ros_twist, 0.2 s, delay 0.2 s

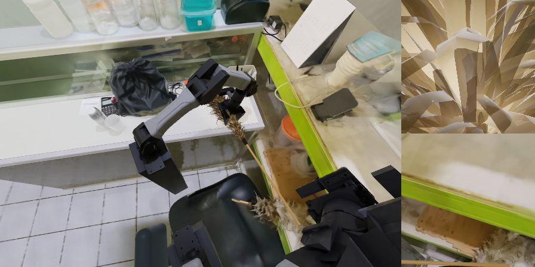R 339 -214 383, 76 0 -65, 0 -100 0, 74. L 439 214 28, -23 0 -97, 97 -5 -23, 69. Camera 87 -91 778, 21 39 -90, 88 -47 0

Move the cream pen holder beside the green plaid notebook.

right_twist: {linear: {x: 0.000, y: 0.000, z: 0.000}, angular: {x: 0.00, y: 0.00, z: 0.00}}
right_gripper: {position: 0.074}
left_twist: {linear: {x: 0.025, y: -0.003, z: 0.113}, angular: {x: 0.01, y: 0.01, z: -0.01}}
left_gripper: {position: 0.068}
